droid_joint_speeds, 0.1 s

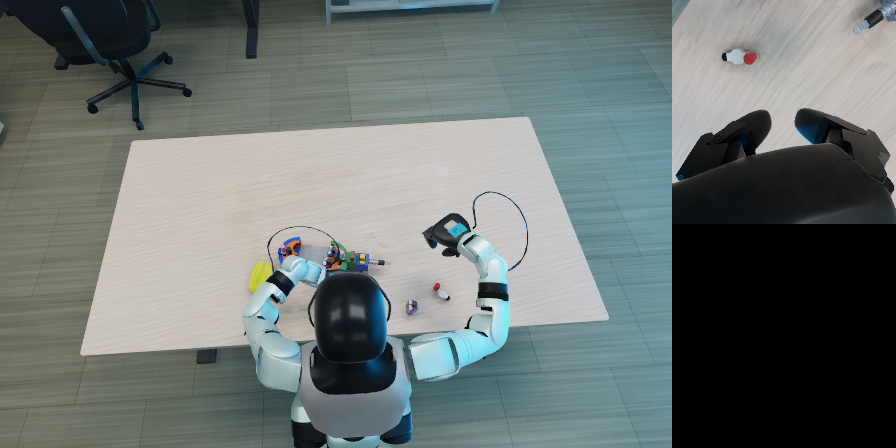R joints -29 -57 -11 13 -36 -42 34, 299 -248 173, -1 0 -100, 70 72 0, 20, tips -11 68 125, -10 95 123, -47 42 56. L joints -57 32 -45 17 96 -65 37, 226 9 59, 13 -14 -98, -64 -77 3, 11, tips 9 71 124, 9 90 127, 46 40 54. Camera -112 27 1105, 47 -1 -88, -5 -100 -2

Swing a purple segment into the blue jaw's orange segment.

[0.00, 0.00, 0.00, 0.00, 0.00, 0.00, 0.00, 0.73, 0.000, 0.000, 0.000, 0.000, 0.000, 0.000, 0.000, 0.000, 0.000, 0.02, 0.14, 0.45, -0.27, -0.89, -0.34, -0.95, 1.00, 0.000, 0.000, 0.000, 0.000, 0.000, 0.000, 0.000, 0.000, 0.000]
